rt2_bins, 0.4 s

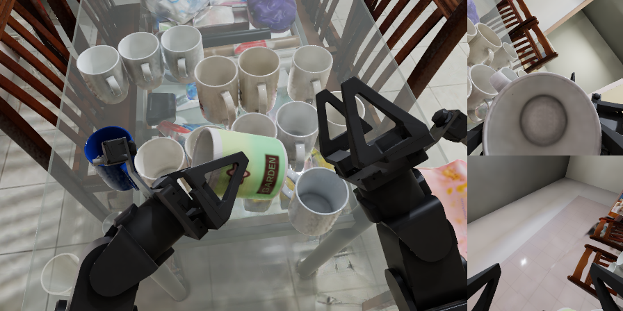R 576 -72 301, 70 50 52, 59 1 -81, 100. L 541 53 215, 73 -68 -4, -37 -44 82, 82. Camera 333 31 578, 52 2 -85, 1 -100 -2

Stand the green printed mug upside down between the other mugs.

0 128 127 130 129 128 128 1 123 125 109 201 151 163 151
